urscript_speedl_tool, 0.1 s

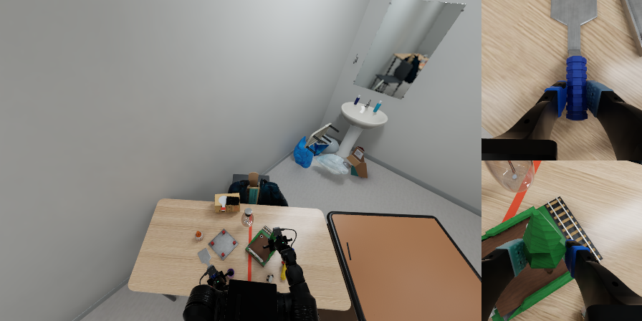R 207 1071 426, -20 71 68, 96 1 27, 37. L -122 1171 259, -33 78 53, 84 0 54, 20. Camera 1195, 2 72 70, 100 -2 0

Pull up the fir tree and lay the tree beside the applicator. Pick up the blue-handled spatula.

speedl(in_tool([-0.108, 0.086, -0.050, 0.00, -0.67, 0.04]), a=5) # right
rq_move(255) # right
speedl(in_tool([0.000, 0.000, 0.000, 0.00, 0.00, 0.00]), a=5) # left
rq_move(254) # left
